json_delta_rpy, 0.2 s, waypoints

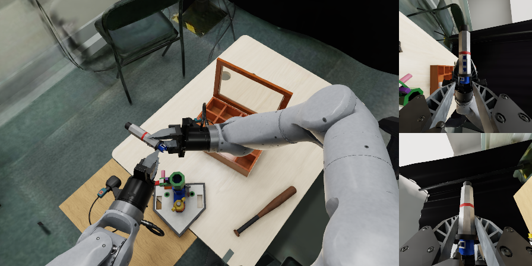R 441 -67 244, 33 93 17, -13 23 -97, 26. L 385 -63 250, 64 -72 -26, 13 -23 97, 32. Camera 91 -19 902, 41 -23 -88, -48 -88 0

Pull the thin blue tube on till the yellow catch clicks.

{"right": {"position": {"x": 0.0, "y": -0.3, "z": -0.1}, "rotation": {"roll": 0.0, "pitch": 0.0, "yaw": 0.1}, "grip": 0.00}, "left": {"position": {"x": 7.8, "y": -5.8, "z": -0.8}, "rotation": {"roll": 0.1, "pitch": -0.2, "yaw": 0.1}}}
